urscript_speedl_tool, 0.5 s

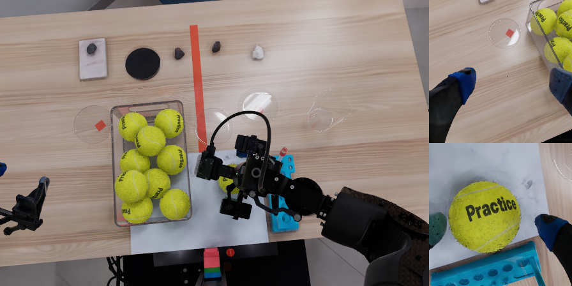R 47 778 104, -16 98 12, 23 -8 97, 91. L -325 609 83, 23 67 71, 95 0 -30, 73. Camera 816, 0 97 22, 100 0 0

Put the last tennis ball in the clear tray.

speedl(in_tool([0.001, -0.002, 0.002, 0.00, 0.00, 0.00]), a=5) # right
rq_move(0) # right
speedl(in_tool([0.000, 0.000, 0.000, 0.00, 0.00, 0.00]), a=5) # left
rq_move(53) # left
